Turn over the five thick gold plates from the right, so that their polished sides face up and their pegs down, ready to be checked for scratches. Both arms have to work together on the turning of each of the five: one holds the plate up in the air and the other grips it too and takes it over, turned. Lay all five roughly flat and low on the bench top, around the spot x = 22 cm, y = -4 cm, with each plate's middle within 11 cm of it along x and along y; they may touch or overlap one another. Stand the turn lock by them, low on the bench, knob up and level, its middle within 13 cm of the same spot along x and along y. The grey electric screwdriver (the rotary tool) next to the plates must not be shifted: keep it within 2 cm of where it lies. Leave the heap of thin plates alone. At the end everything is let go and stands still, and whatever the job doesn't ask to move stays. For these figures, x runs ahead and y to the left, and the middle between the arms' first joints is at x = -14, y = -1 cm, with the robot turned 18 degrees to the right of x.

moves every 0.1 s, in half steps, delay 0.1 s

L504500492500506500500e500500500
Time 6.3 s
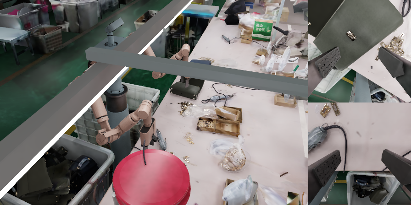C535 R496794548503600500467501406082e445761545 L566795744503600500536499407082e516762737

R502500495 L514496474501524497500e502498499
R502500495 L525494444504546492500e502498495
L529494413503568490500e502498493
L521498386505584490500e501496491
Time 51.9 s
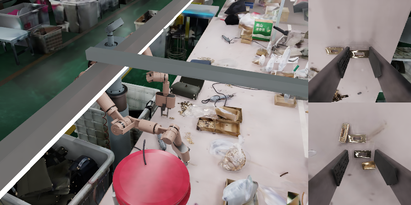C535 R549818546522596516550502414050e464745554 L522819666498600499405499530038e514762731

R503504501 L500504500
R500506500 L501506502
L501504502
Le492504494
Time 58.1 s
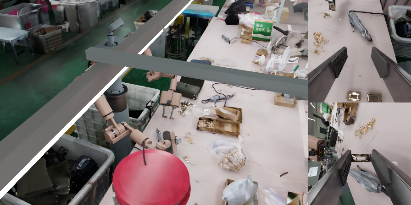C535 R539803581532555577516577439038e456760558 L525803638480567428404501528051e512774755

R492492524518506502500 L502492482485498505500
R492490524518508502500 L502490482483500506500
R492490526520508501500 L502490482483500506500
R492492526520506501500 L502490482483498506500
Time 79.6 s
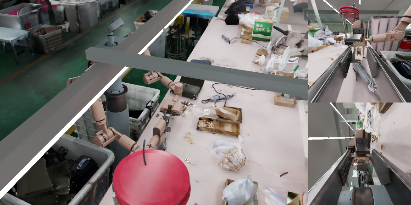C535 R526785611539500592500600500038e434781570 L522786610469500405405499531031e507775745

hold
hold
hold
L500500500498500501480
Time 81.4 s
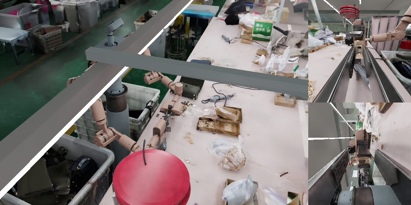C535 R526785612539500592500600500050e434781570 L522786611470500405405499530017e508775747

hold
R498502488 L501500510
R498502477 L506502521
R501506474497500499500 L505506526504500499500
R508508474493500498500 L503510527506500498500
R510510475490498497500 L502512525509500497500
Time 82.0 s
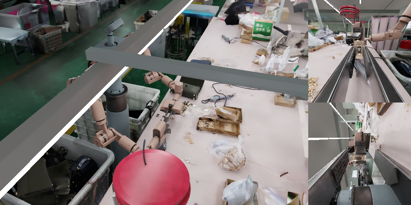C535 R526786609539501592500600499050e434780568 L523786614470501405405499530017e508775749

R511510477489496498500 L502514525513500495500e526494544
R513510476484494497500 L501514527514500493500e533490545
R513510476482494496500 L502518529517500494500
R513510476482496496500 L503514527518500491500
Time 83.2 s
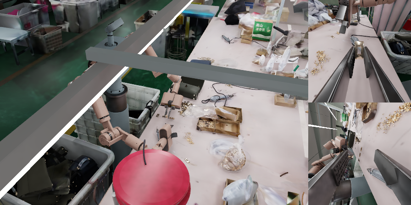C535 R533793594530533590511592463050e447765553 L524795631472540413405498530017e524767769

R513510476482494496500 L502510523516500492500
R513510476482496496500 L503512527517500494500
R513510476482496496500 L502512525517502494500e495504491
R513510476482494496500 L502512525518502491500e490510484
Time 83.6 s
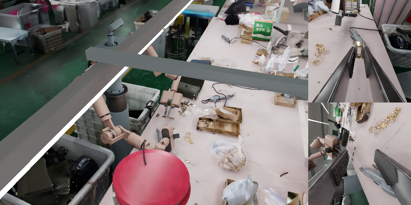C535 R536796589528544585516586451050e450760550 L524798636473552419405498530017e526765770

R513510476482494496500 L502510523517500494500
R513508476482496496500 L500510523517500494500
R513510476482496496500 L501512525519500493500
R513512476479494495500 L502510525518502491500e495502480
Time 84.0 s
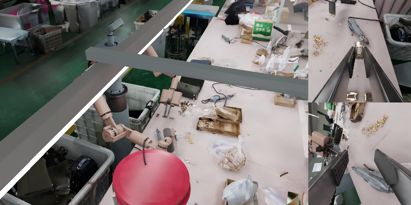C535 R538798585526554580520578440050e453755548 L524801641476563427405498530017e526765767

R513510476479494495500 L502510523516502492500e489508476
R513510476482494496500 L499510522516500497500
R513510476482494496500 L500510523518500496500
R513510476482496496500 L502510523519500493500
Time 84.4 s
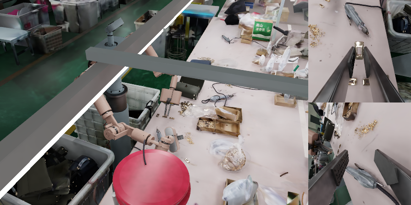C535 R541801580525565572526567431050e455751547 L525804647478574436405498530017e526765764

R513510476482496496500 L502510523518502491500e491504474
R511510477482494496500 L502510525516502492500e485512469
R513510478482494496500 L499508520515500495500
R513510478482496496500 L500510523518500496500
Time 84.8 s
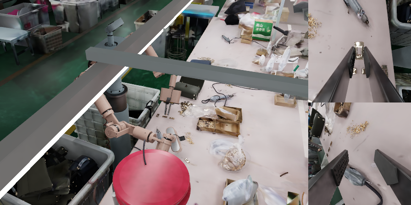C535 R543804575525573563530556423050e457748546 L525806652482583447405499530017e526764759

R513510476482496496500 L501510525520500495500
R511512477482494496500 L502510523517500494500e486506467
R513510478482494496500 L502510523517502494500e479514465
R513510478482494496500 L497512522517500494500
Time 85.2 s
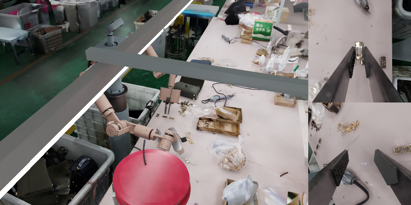C535 R545807569525581554535544417050e458746546 L525808657486590459405499531017e526762754

R513510476481494494500 L499510522517500494500
R511510477481494494500 L501510525519500493500
R511510477482496496500 L502510525519500493500e484504467
R513510476482496496500 L502510523517502494500e477510466
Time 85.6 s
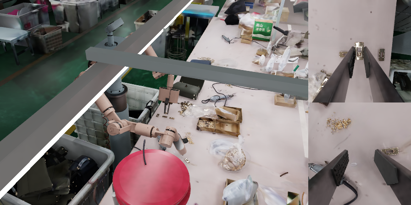C535 R548809565526586544539533414050e459745546 L525810662489595469405499530017e525762750

R513510478482494496500 L497510520518500496500
R512510479482494496500 L498512524518500496500
R512510479482494496500 L502510523517500494500
R508506487489496498500 L500506513509500497500e484506480
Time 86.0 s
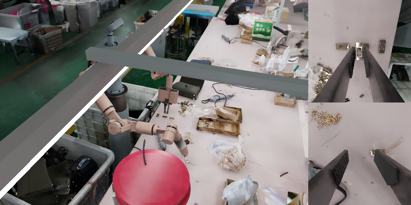C535 R550812560527591532544518412050e460744546 L525813668494598484405499530017e522762744

R506506487490498497500 L500504511509502497500e481510481
R507508485489498498500 L497508516512500498500
R506508487489496498500 L499506515509500497500
R508506487491496499500 L501506515508500497500
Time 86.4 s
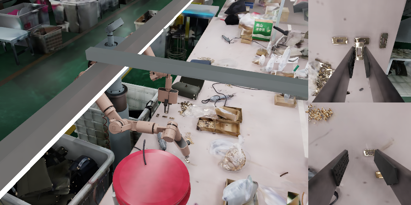C535 R552813556528593525546509412050e460744547 L526814671496600492405499531017e520762740

R506506487493498498500 L500506513508500497500
R507504489493500498500 L500508513508500497500e483510489
R505506490 L500506511e481512490
R506506492496498499500 L496506508
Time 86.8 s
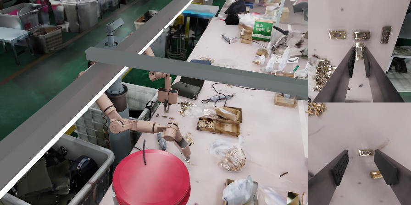C535 R553814554529594520548504412050e460744547 L526816674499600497405500531017e519763739

R506506494 L501506508502500499500
R505506496 L501506508
R504506494 L500506506502500499500
R504504494 L500504506e488508496
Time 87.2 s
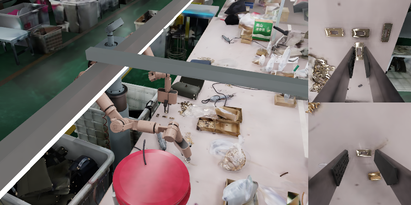C535 R554815553529594519548502413050e461743548 L526817675499600498405499530017e518764739

R503504497497500499500 L500504506e487510494
R503504497 L498504505503500501500
R501504497 L499504503
R502504499 L500504500
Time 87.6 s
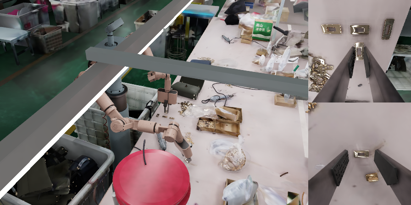C535 R556816552530594518549501413050e461743548 L526818677499600499405499530017e516765739

R503504501 L500504500
R501504502 L501504502
R500504500 L501504502
R502506499 L500506500e489508498
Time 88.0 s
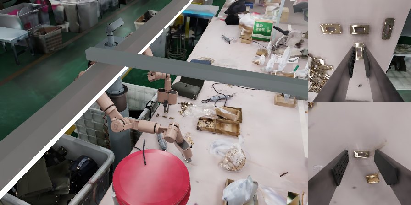C535 R556817552530594517549501413050e462743548 L526818677499600499405499531017e516765739

R503506501 L498506501e487510498
R503504501 L498504501
R502504499 L501504502
R500504500 L501504502
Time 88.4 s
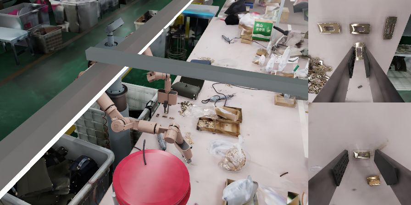C535 R556818552529594517549501413050e462743549 L526819677499600500405499531017e515767739

R501504502 L499506503
L498504501
hold
hold
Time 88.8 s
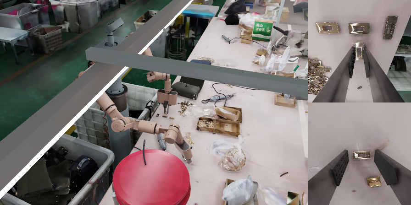C535 R556819552529594517549501413050e462743549 L526820677499600500405499531017e515767739

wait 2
R500504500 L502502499
R502506499 L502504499
R502506499 L500504500
R502504499 L500504500
R503504501 L500506500
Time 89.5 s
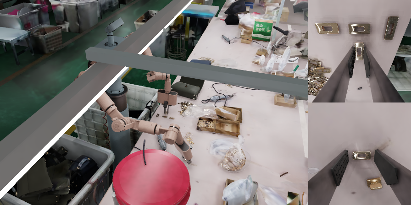C535 R556820552529594517549501413050e462743550 L526820677499600499405499531017e514767739

R503504501 L500506500
hold
R500502500500498500500 L501502502
R500504500 L500504500e489508498
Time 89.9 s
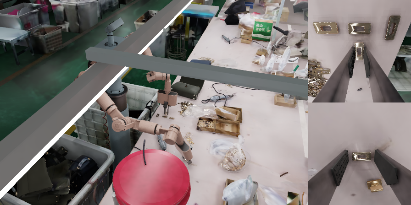C535 R556821552529594518549501413050e463743550 L526821677499600499405499530017e514767739

R503504501 L502504499e489508498
R503504501 L499504498499500498500
R503504501 L500504500
R502504499 L501506502
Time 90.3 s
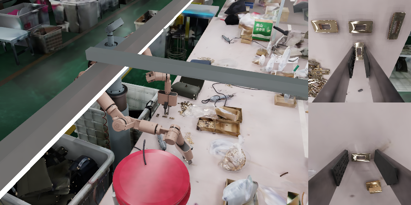C535 R557821552530594518549501413050e463742550 L527822677500600500405500531017e513768739

R500504500 L501504502
hold
hold
hold
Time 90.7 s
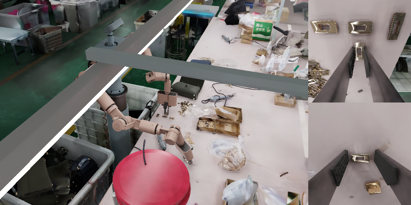C535 R557821552530594518549501413050e464742550 L527823677500600499405500531017e513769739

hold
R500502500500500500481 L500500500500500500515
R500502500500500500481 L500500500500500500515
R496502501501500502492 L500500500500500500505
R498498501501500502494
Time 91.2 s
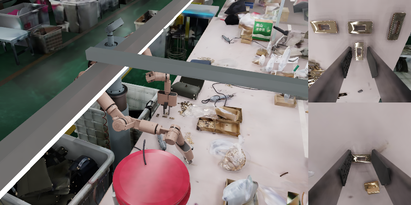C535 R558821552530594517549500413038e464742550 L527823677500600499405500531031e513769739

R500498500500500500494
R501500502500500500494
R496490499500500500504 L499488498
R496478499 L499478498
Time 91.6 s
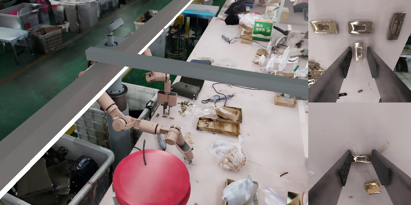C535 R558821552530594517549500413038e464742550 L527823677500600499405500531031e513769739

R494480506 L501476491498500501500
R491482512503500501500 L503478484496500501500
R489486517507502502500 L503482478492498503500
R492488520511504500500 L502486476489498504500
